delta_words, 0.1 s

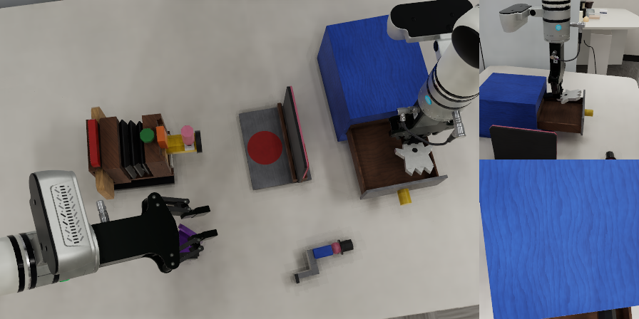R 252 823 257, 3 100 -2, 99 -3 12, 18. L -47 710 109, 83 49 26, 30 0 -95, 24. Camera 921, 0 97 26, 100 0 0

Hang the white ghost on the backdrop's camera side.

R left 4 up 1 near 5 tipaway 0 close 16 L tipaway 0 close 1
